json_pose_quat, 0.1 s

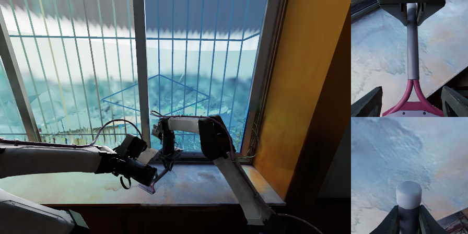R 344 19 88, -1 -1 -100, -57 -82 2, 17. L 240 94 134, 58 -40 -71, -57 -82 0, 58. Camera -254 5 552, 95 -3 -31, -2 -100 2
{"right": {"position": [0.344, 0.019, 0.088], "rotation": [0.006, 0.955, -0.297, -0.005], "gripper": 0.017}, "left": {"position": [0.240, 0.094, 0.134], "rotation": [0.113, 0.882, -0.276, 0.365], "gripper": 0.058}}

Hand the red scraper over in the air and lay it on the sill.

{"right": {"position": [0.342, 0.020, 0.094], "rotation": [0.003, 0.954, -0.299, -0.004], "gripper": 0.000}}
